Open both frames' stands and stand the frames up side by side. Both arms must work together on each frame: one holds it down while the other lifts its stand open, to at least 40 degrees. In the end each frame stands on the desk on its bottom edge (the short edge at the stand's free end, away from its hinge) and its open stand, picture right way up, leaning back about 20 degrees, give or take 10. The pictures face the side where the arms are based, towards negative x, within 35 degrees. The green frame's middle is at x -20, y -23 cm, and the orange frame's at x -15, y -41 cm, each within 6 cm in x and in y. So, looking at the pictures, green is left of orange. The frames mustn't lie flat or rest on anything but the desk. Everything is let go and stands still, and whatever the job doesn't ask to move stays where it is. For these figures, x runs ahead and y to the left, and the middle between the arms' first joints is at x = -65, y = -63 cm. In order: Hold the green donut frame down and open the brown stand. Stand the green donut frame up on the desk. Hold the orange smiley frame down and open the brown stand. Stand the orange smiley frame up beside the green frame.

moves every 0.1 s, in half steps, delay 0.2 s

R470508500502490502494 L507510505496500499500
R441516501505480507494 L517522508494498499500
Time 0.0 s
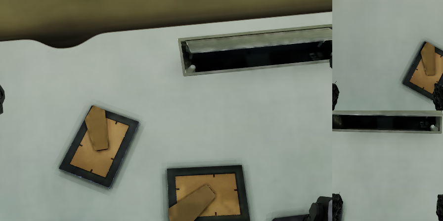C564 R588634347493588546599501513094 L412633325493587549599500514094

R443514501507482507500 L517522508494498499500
R435504504513480510491 L517530512492496497500
R425496507519478512491 L512528514492494499500
R406502508520472515495 L518534518490494499500
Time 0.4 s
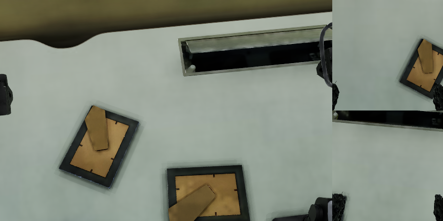C564 R582639346489590542598502520087 L415636326495588547599499513094

R424498509516480514500 L512530516492494499500
R426496511518480516491 L514532516492492499500
R420498512518478518491 L516534516492492499500
R404504508518472518495 L524542519488492498500
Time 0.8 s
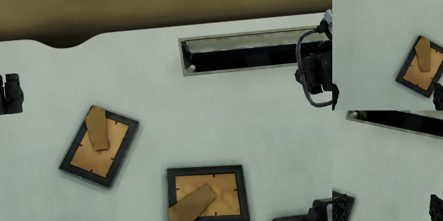C564 R571643346481588543594505533079 L418640328495590543599499513094

R424496509518478516500 L516534518490492499500
R424494510518478518491 L516536518490492501494
R418494512520476519491 L516538516490492501494
R402500508520470521495 L524544517488492500500
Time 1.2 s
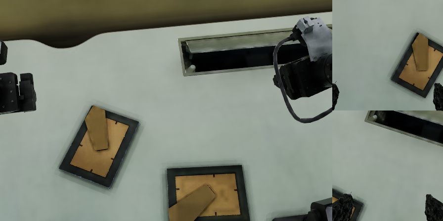C564 R560647346472586543589508544071 L422645330496592538599498515093

R420494508518476518500 L516538514490492499500
R422492510518478520491 L516538516490492499500
R416492511518476520491 L516538514490492501500
R400502507517470522495 L524546517488494500500
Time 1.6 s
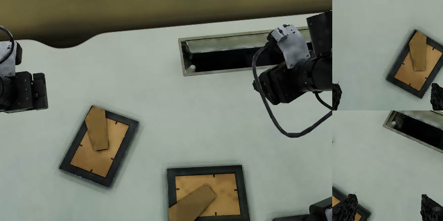C564 R549651346463583542583510555062 L426650332496594534599498516089

R418498508514476520500 L519540512490494501500
R418502512514476520491 L517540512490492501495
R412506513514474520491 L517540512490492501495
R398514509514468520495 L522546515486492500500
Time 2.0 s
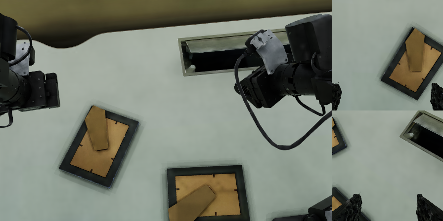C564 R538654346453578541575511565054 L430655334497596529598498517088

R416508507512472518500 L517540512488494500500
R416506509514472520491 L517542510488494500500
R410506509516470520491 L519542508488494500500
R397512505518464520495 L523550511486494500500
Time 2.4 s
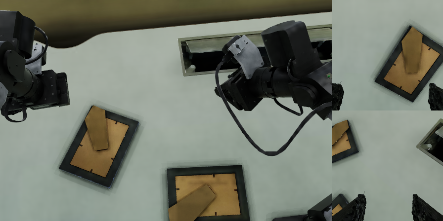C564 R528658346445575536567513573046 L433661337498597524598498519085

R415508503514468516500 L517544508486494500500
R415506505516468518491 L517546506486494500495
R411506505518466520491 L519544506486494500495
R397516501518462520495 L525550507486494500500
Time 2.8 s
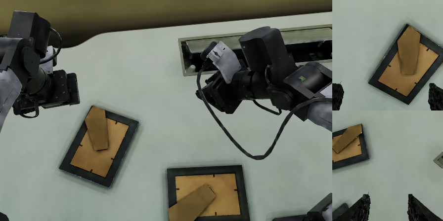C564 R517663347437571531557515581038 L437666339498598519598498521084

R418512498516468518500 L520544505486494500500
R418510498516466518491 L518546502486494500500
R413508499518466520491 L518546502486494500500
R402518498518460520495 L522554503484496498500
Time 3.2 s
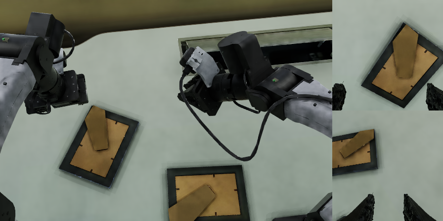C564 R505669347430567524544514589027 L440672341498599514597498523080

R418510496516466518500 L518546500484496498500
R418504498518466520491 L516546498484496498500
R413500499519464525491 L519546496484496498500
R399510499521460525495 L522550499484496498500
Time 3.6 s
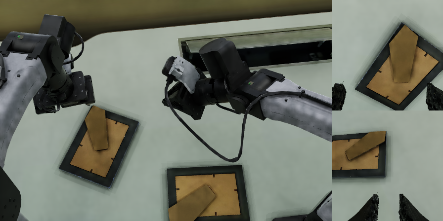C564 R497677346426565517533514593021 L442678343498600510597499524080

R415500499519466523500 L519542496486496496500
R417496500519466525493 L515540494486496496495
R417494500521466527493 L511536489488498496495
R415502499519466527500 L512540487486498496500
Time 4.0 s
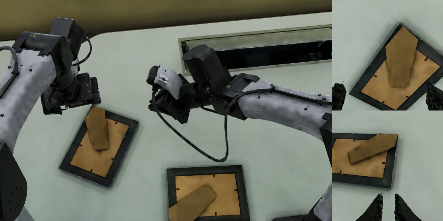C564 R488685346421561508520513597013 L444683345498600506597500526079

R422508494517466522500 L512540485486498496500
R435502492516470520495 L512530487486498496500
R444492495516474520495 L510522485488498498500
R452488496516476520500 L508516485490500499500
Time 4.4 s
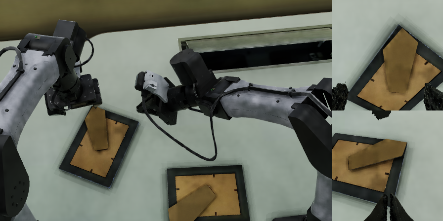C564 R479691346418557501509511599003 L445686345499600504596500527076

R456490494514478518500 L508514485490500499500
R460490495512480516500 L506512485490500499500
R463490493510482515500 L506512485490500499500
R463490493510482515500 L506512485490500499500
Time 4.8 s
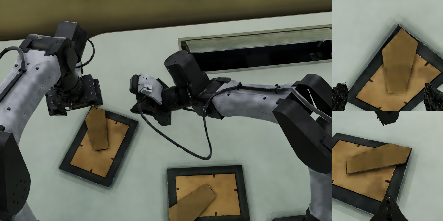C564 R475694346416554497501508600000 L445687345499600504596500527076

R465492491510484515500 L504508484492500499500
R467492492508484513500 L502504486494500499500
R469486492508486513500 L500502488
R473484492509486511500 L497502490
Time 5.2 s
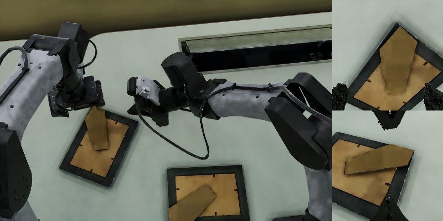C564 R474696346415552495498507600000 L446689345500600502596500527076

R474480495509488511500 L499500492
R474480495507488511500 L499500496
R477482493507488511500
R477484493507488511500
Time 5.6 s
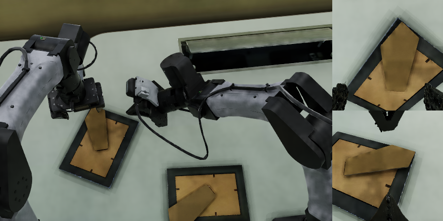C564 R473696346414552495497506600000 L446689344500600500596500527076

R483488494505490509500
R489492495503494506500
R494494497
hold
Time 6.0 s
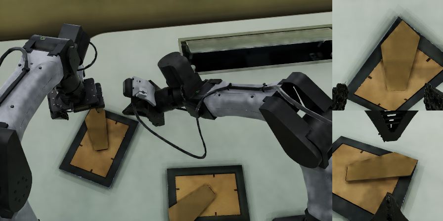C564 R470694345413548492493503600000 L446689343500600500596500527076

hold
hold
hold
hold
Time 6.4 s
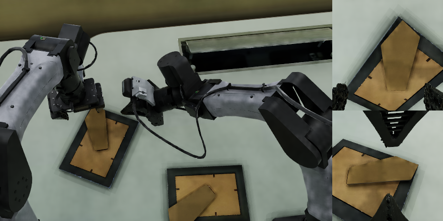C564 R470693345412547492492503600000 L446689343500600500596500527076

R512520500 L514524498
R522538499498502498500 L529550494
R527546497 L533558494
R531556498 L529560508506498499500
R526552499498504498500 L520556521510496499500
R524544501 L515554522510494499500
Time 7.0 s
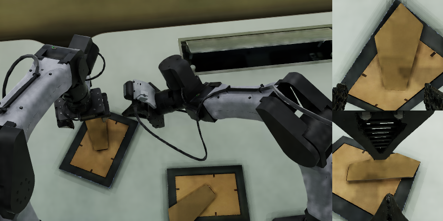C564 R471698344412547491491503600000 L450696339499600496597502525076

R522536505 L513544522508496499500
R517530506 L511532524508498499500
R517530508 L507526523508498499500
R517530506 L504524517508498499500
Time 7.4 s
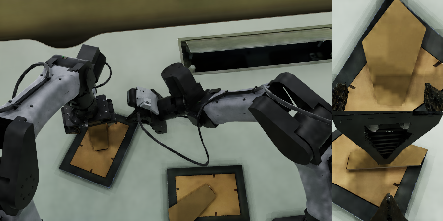C564 R472702343412547491491502600000 L451703339499600496596502527076

R520532505497504496500 L502524514506500499500
R520532505497504496500 L502524512
R520534505497504496500 L504524517506500499500
R520530505497504496500 L504520515
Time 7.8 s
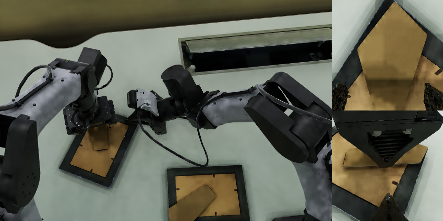C564 R472704344412546492491501600000 L451705340500600497596501527076

R520530505497504496500 L502522514
R520530505497504496500 L502522512
R520530505496504498500 L502522512
R520528505497504496500 L502518512
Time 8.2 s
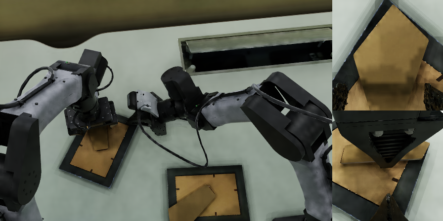C564 R472706344412546492491501600000 L451708340500600498596501527076

R522522503497504496500 L502512512
R522520503497504496500 L502512512
R522520503497504496500 L502512512
R522520503495504495500 L502512512
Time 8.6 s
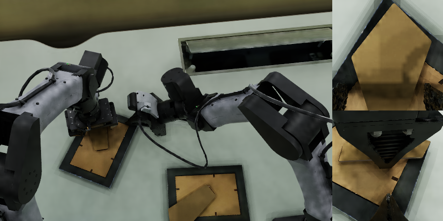C564 R471707344412546492491501600000 L451708340500600498596501527076

R522520503495504495500 L502512512
R520520503495504493500 L502512512
R518520502495504493500 L502512512
R514520502495504493500 L502512512
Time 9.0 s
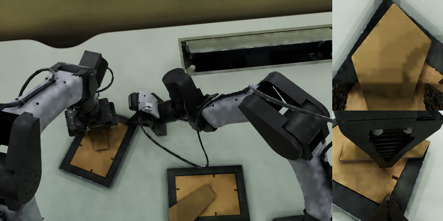C564 R472707344411545492491500600000 L451708340500600498596501527076

R512518500495504493500 L502512512
R512518500495504491500 L502512512
R510518499495504491500 L502512512
R510518499495504491500 L502512512
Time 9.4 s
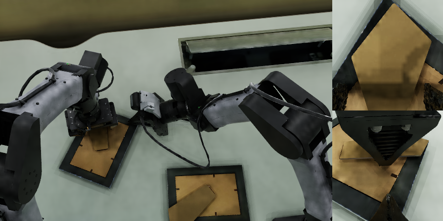C564 R473707344411544492491500600000 L451708340500600498596501527076

R510516501495504493500 L503512510
R508516499495504493500 L501512510
R508514499495502493500 L501510506
R508514499495502493500 L499510506
R508514499495502493500 L499510504
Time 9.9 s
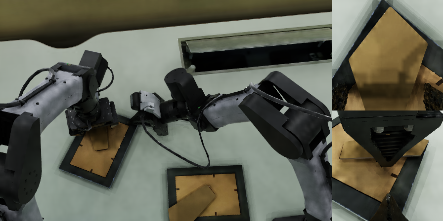C564 R473707344411544492491500600000 L452708341501600499596500528076

R508514499495502493500 L499510504
R508514499497502494500 L499510504
R508514499497502494500 L499510504
R508514499495502493500 L499510504
R508514499495502493500 L499510504
R508514499497502494500 L499510504
R508514499497502494500 L499510504
R508514499495502493500 L499510504502500500494
R508514499497502494500 L499510504502500500494
R508514499495502493500 L499510504500500500487
R508514499495502493500 L500510502500500500487
R508514499497502494500 L500510502500500500487
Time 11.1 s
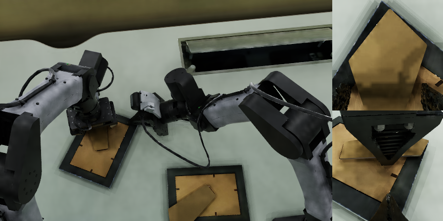C564 R473707344411544492491500600000 L452708341500600500596500528067

R508514499497502494500 L500510500498500502487
R508514499495502493500 L500510498498500502487
R508514499497502494500 L501510496498500500487
R506514499497502494500 L501510496496500499487
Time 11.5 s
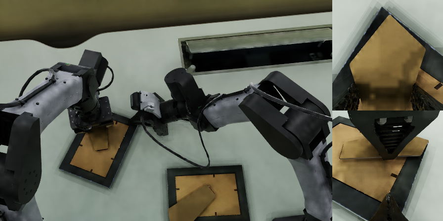C564 R473707344411544492491500600000 L451708342500600501596500528052

R508514499497502494500 L501510496498500500494
R508514499497502494500 L501510496498500500494
R506514499497502494500 L501504496502500500494
R506514497497502494500 L501498496508500501504
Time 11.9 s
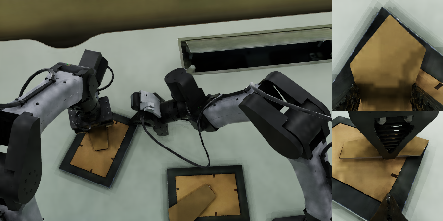C564 R473707344411544492491500600000 L451708342500600501596500528051

R508514499497502494500 L501494496512500504500
R506514499497502494500 L501490496516500504500
R508514499497502494500 L501486496516500502500
R506514499497502494500 L501482496516500502500
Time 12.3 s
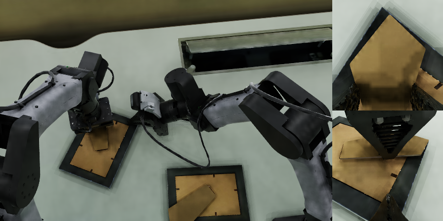C564 R473707344411544492491500600000 L451708342499600505596499527051

R506514499497502494500 L501480494516500502500
R506514499497502494500 L501478494518500502500
R508514497497502494500 L501476494518500502500
R506514499497502494500 L501474494518500502500
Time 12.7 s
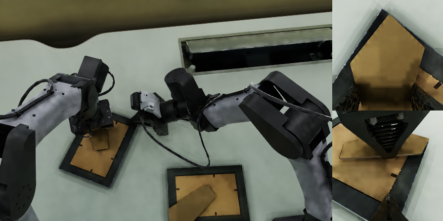C564 R473707344411544492491500600000 L451708342498599513596498527051

R508514499497502494500 L501470494518500502500
R508514497495502493500 L503468494520500503500
R506514499497502494500 L503466492522500503500
R506514499497502494500 L503464492524500503500
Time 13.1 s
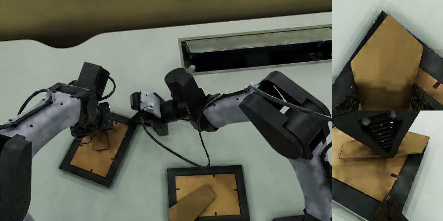C564 R473707344411544492491500600000 L451708342497597522596497527051

R508514497497502494500 L503462490526500503500
R508514499497502494500 L503462490526500503500
R506514499497502494500 L504462488526500503500
R506514499497502494500 L504462488526500503500
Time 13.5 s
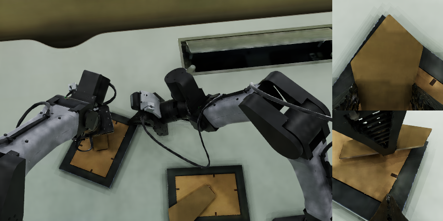C564 R473707344411544492491500600000 L452706342495594533596496526051

R506514499497502494500 L504462486526500503500
R506514499497502494500 L504462486526500503500
R506514499497502494500 L504464486526500501500
R506514499497502494500 L502464484524500503500
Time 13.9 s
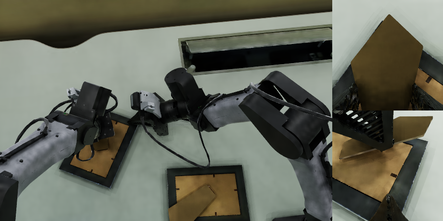C564 R473707344411544492491500600000 L452704341492588547596494526051

R506514499497502494500 L502464484524502503500
R506514499497502494500 L502466484524500503500
R506514499497504494500 L502466484526502503500
R506514499497504494500 L502466482526502503500
